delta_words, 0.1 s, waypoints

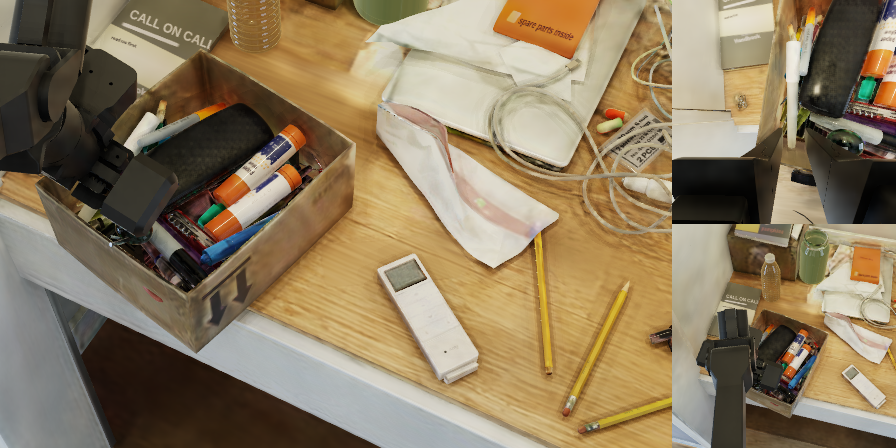R -226 802 601, 2 91 40, 85 20 -49, 20. Camera 932, 0 83 56, 100 0 0

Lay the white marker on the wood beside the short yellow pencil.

R right 3 down 40 away 18 tipaway 1 open 1
